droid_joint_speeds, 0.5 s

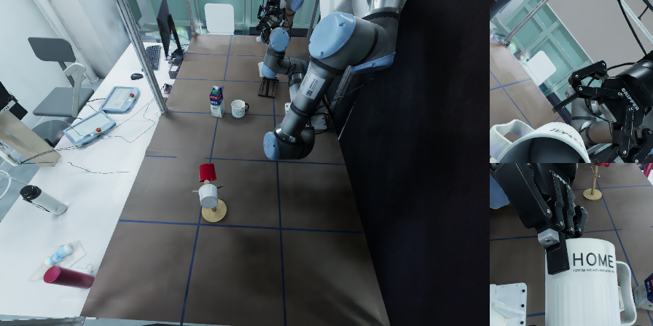R joints 45 -63 149 -97 128 -3, 288 -150 494, 10 60 -79, 99 -13 2, 88. L joints -26 -130 -121 -143 -109 -66, 273 -85 520, 4 -97 -25, -60 -22 77, 5. Camera 377 1132 1020, 2 -57 -82, -100 -4 1

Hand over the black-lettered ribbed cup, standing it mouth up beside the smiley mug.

[0.02, 0.03, 0.00, -0.03, 0.02, 0.00, 0.00, -0.01, 0.00, -0.01, 0.00, -0.01, -0.01, 1.00]
